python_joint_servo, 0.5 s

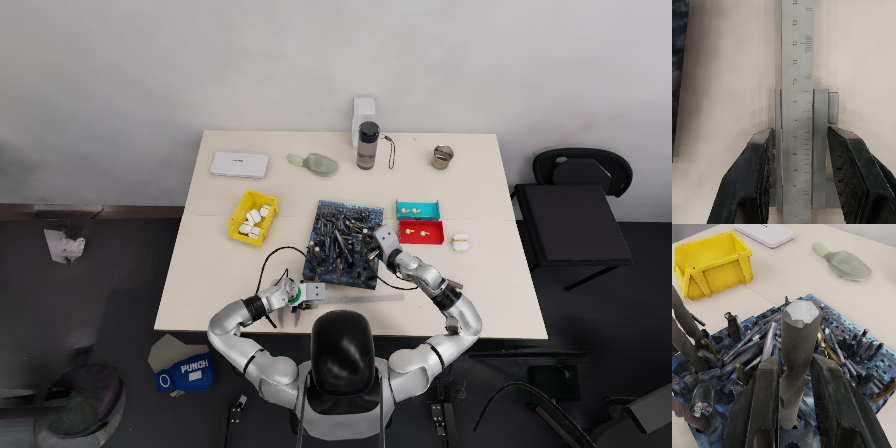R joints -62 -71 29 -15 89 40 -5, 367 -90 197, 72 58 -39, 62 -79 -3, 16. L joints -75 65 -74 -20 -37 45 -42, 241 89 15, 0 -37 -93, -100 1 0, 29. Camera -29 12 1076, 45 -2 -89, -6 -100 -1
right.servo_j([-1.077, -1.241, 0.510, -0.262, 1.548, 0.701, -0.092])
right.gripper.move(0.016)
left.servo_j([-1.303, 1.139, -1.288, -0.342, -0.641, 0.788, -0.737])
left.gripper.move(0.029)

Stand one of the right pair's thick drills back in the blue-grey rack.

right.servo_j([-1.024, -1.223, 0.520, -0.269, 1.481, 0.625, -0.087])
right.gripper.move(0.000)
left.gripper.move(0.000)
